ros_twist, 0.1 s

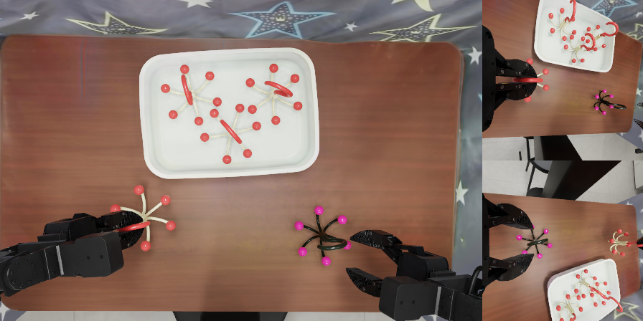R 86 -226 169, 5 46 -89, 99 -11 0, 51. L 143 171 176, 6 -45 -89, -99 -16 2, 6. Camera 281 -3 867, -4 -2 -100, 0 -100 2

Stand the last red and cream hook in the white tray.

right_twist: {linear: {x: 0.000, y: 0.000, z: 0.000}, angular: {x: 0.00, y: 0.00, z: 0.00}}
right_gripper: {position: 0.050}
left_twist: {linear: {x: 0.215, y: -0.104, z: 0.096}, angular: {x: -0.04, y: 0.01, z: -0.26}}
left_gripper: {position: 0.000}
